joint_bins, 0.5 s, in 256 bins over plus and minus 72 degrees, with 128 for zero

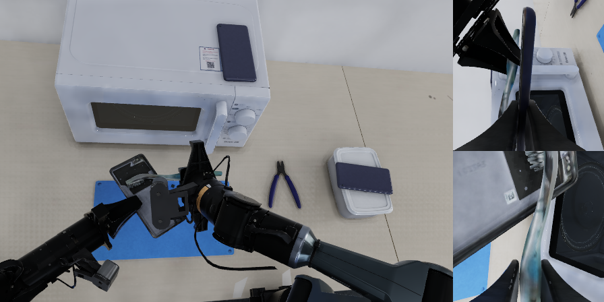R joints 57 73 -48 -35 41 -22, 245 -86 218, 58 22 -78, 79 8 61, 16. L joints -63 84 -12 -11 -60 94, 190 9 215, 59 -80 -13, -6 11 -99, 6. Camera -5 -10 867, 41 -22 -88, -8 -98 21

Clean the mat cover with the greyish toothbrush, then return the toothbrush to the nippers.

125 140 117 129 127 127 0 128 128 128 128 128 128 0
